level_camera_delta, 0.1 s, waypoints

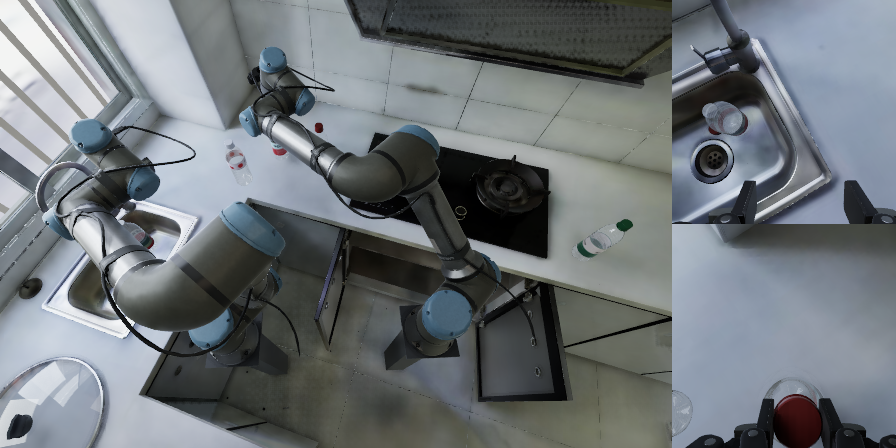R -255 855 933, -22 93 30, 81 0 58, 33. L -617 791 582, -26 93 27, 72 0 70, 61. Camera 1075, -2 87 49, 100 2 0

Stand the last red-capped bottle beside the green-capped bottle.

R500486501500500500468 L500500500500500500499
